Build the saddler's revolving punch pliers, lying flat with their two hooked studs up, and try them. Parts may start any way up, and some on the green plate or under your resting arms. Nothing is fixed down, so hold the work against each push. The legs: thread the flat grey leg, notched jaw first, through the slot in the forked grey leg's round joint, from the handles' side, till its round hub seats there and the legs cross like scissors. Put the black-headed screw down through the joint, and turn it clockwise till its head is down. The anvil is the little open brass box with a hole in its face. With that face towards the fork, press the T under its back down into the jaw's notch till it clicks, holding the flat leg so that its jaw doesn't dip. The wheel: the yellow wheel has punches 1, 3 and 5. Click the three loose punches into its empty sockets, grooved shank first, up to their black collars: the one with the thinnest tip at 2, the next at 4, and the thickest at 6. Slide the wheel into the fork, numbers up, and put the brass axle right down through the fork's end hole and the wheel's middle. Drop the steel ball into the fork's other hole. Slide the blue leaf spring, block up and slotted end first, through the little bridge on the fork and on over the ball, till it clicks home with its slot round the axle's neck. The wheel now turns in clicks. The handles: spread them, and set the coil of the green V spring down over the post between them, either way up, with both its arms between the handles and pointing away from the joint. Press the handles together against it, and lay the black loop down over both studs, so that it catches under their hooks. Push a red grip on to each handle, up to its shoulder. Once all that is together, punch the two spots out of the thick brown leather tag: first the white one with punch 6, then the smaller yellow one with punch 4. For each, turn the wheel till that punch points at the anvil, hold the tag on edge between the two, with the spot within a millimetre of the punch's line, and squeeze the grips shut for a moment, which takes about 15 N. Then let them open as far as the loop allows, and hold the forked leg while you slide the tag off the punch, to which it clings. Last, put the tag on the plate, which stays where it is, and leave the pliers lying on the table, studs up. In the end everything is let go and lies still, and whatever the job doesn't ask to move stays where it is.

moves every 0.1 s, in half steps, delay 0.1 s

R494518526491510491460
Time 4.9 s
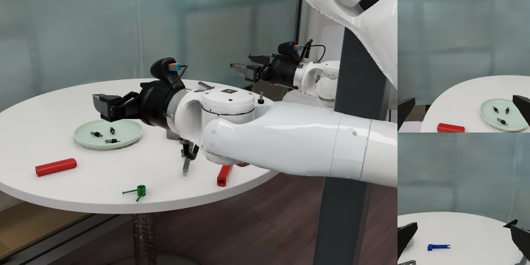C523 R530573536416493555555498584108e633564441 L465565440427502568568503573108e585559364

R489538554483522483460
R482544579480532478460
R476554592474536474460e427544539
R473558597473538472466e415548557
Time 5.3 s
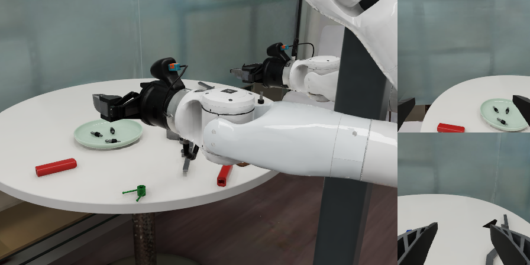C523 R528585551431518570572500570047e622569444 L465565440427502568568503573108e585559364

R470556597475536471482
R470556597473538472495
R472556600472540473500
R469558599471538472500e364506592
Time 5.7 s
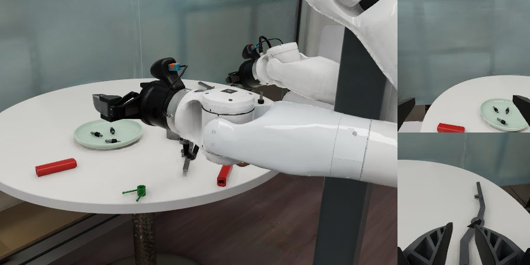C523 R523600573464549579589493545029e597574460 L465565440427502568568503573108e585559364

R472558600472538471500e362486603
R473548587477532474500
R476542570479526480500
R485524537488514489500
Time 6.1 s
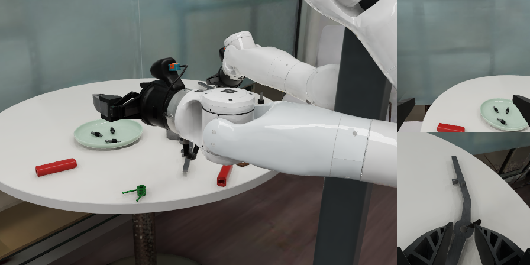C523 R520609588489565576594483528029e578572473 L465565440427502568568503573108e585559364

R494506512496504498500
R501504502
hold
hold
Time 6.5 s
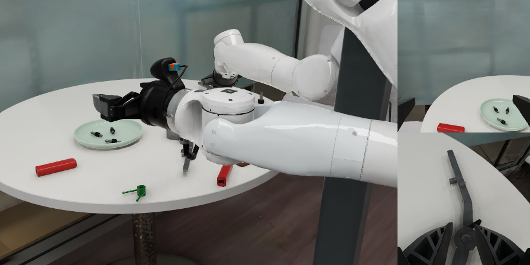C523 R519610589491566575595482527029e573570478 L465565440427502568568503573108e585559364

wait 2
R505512521503502498500
R510524542507506495500
R511528541505504497500
R503526532
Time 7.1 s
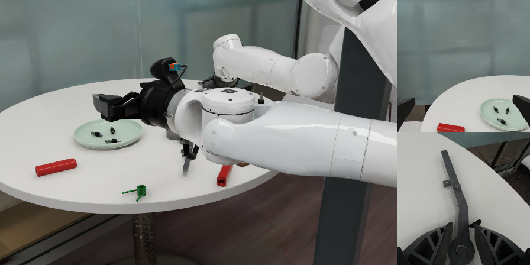C523 R520614595494563577595480524029e572569481 L465565440427502568568503573108e585559364

R499520523
R499514516
R499506508
hold
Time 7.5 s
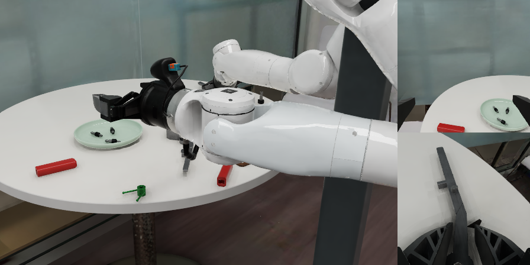C523 R520617599494564577595480524029e572568485 L465565440427502568568503573108e585559364

R498498501500502500471
R500500500500502500471
R499500498500500500485
R499500498500500500488
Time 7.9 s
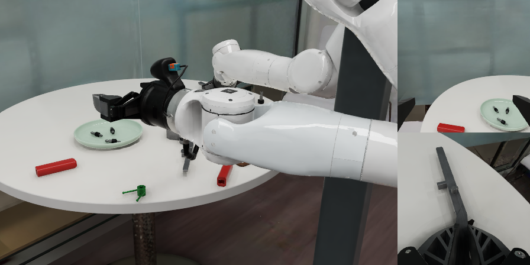C523 R520617599495563577595480523013e572568485 L465565440427502568568503573108e585559364

R499500498500500500488
R499500498500500500488
R499488498
R499476498
R496460473498482501490 L511510509494510499460
R494454446497466500490 L524518520488520496460
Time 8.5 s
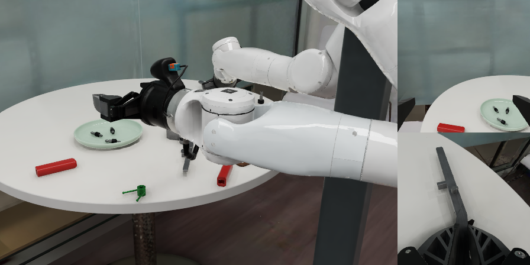C523 R519613595488566574593481532013e578571483 L466566441430504572572504570085e583559362

R499452415497452500490 L536530526479528495460
R497450395496442501490 L543532531476534497460
R499456384497438500490 L545532532476536497465
R495464381497438500490 L543534531475536496481
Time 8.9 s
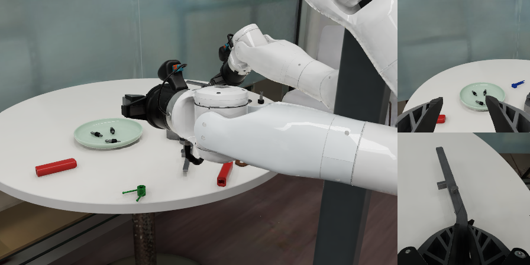C523 R518605576462568563575483564013e594576478 L474572447447517583585509552033e578558355

R496476376493440497490e572506464 L543532533476536497495
R498476372492438499490e590500493 L543532533476536497500
R501482375494438499490 L544534535476536497500
R499486379497438500490 L543534533476538497500
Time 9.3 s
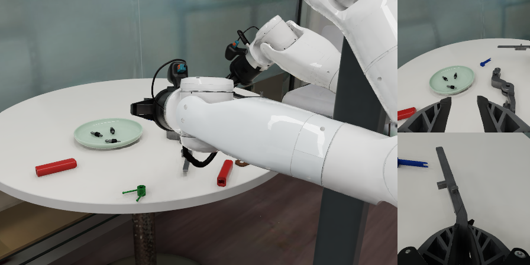C523 R516601551440571537540487591013e612577477 L483579453470533589595513528029e566558348

R498494375494438499490 L543534533476538497500
R498496375493438497490 L543534533476536497500
R497498373493438497490 L544534535476536497500
R497500373494438499490e527488528 L543534533476538497500
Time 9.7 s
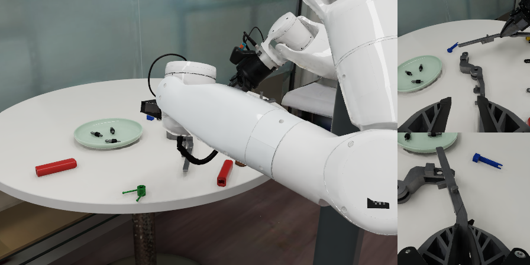C523 R515601525431572503496492600013e626574484 L493586460495549587599512500029e549559346

R497504373494438499490e512492524 L542532532476538497500
R496506376493440500490 L541534530476536497500
R497510377493438500490 L542534532476536497500
R496514376493438497490 L542534532476536497500
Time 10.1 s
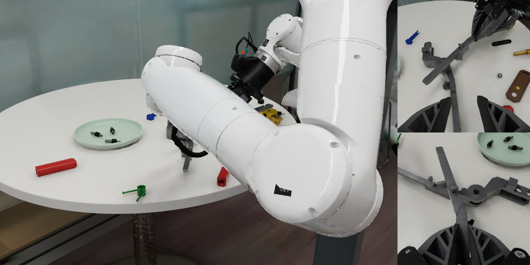C523 R515602498437572469453497588013e627572491 L503593467518563576596506472029e530560350

R496514396493448497490 L534528528479532498500
R496512410494456499490e474490550 L527524525482526498500
R498508452497476500490e488490535 L512512514490514500500
R501504487502492499490 L502502506
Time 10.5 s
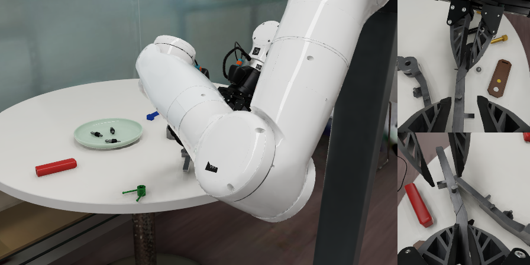C523 R515604481451571449429501570013e624571498 L508598471532571563589500455029e518560357

hold
hold
hold
L505512507
L508520514502498499500
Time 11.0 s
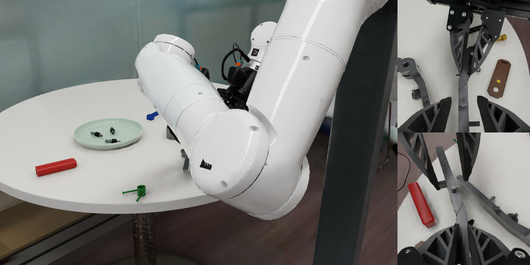C523 R514604481451571449429500570013e623571499 L509599472532571563589500455029e518561359

L509520516
L508516511
L507514507
L506512508
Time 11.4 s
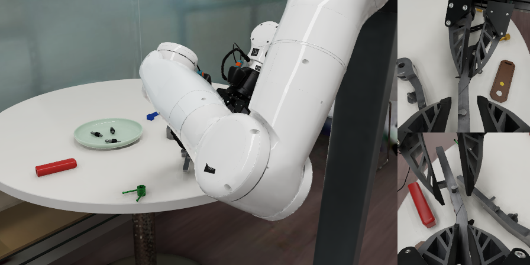C523 R514604481451571449429500570013e623571500 L510602474532570564590500455029e519562360

L504512509
L505512511
L504508509
L503504505
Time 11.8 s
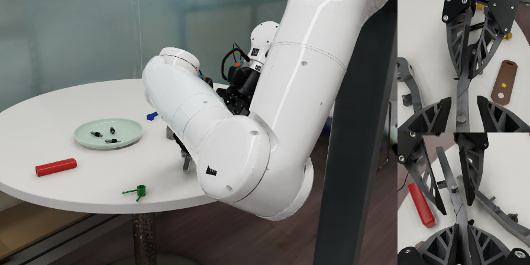C523 R514604481451571449429500570013e623571500 L511604475532570563590499455029e519563361

hold
L498500501500500500472
L498500501500500500472
L500500503501500502485
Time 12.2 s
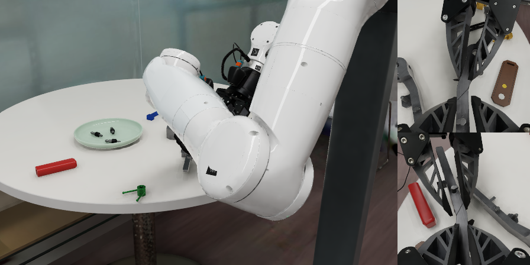C523 R515604481451571449428501570013e623571500 L510605476532570563590500456012e519563362

L501500502500500500489
L501500502500500500489
L503500500500500500489
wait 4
R500502500500500500514 L501500502
R500502500500500500508 L500500500
R506492505500500500506
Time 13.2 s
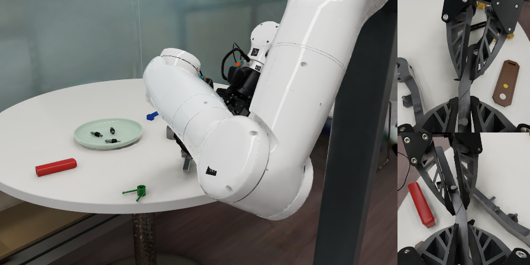C523 R514604481451571450429500570022e624570501 L511605476532571563590500456012e519563362

R512484511e517484527
R525468522e527474539
R533460533
R501476543509488496517 L465500492500502500490
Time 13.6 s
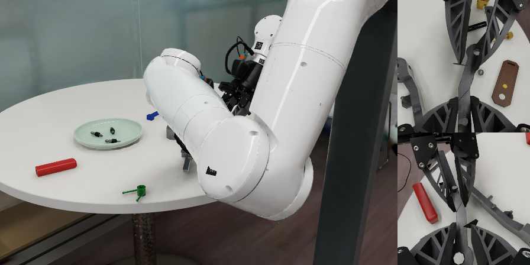C523 R518598485451571449428500570021e623566507 L511605476532571563590500456012e518563362

R466500548517476493517 L434500483500506500490
R434510566525464490509e383452601 L394498474501510502490
R422514577530458487500e360434600 L379496470498512501490
R416514590535458483500 L366496469498510501490
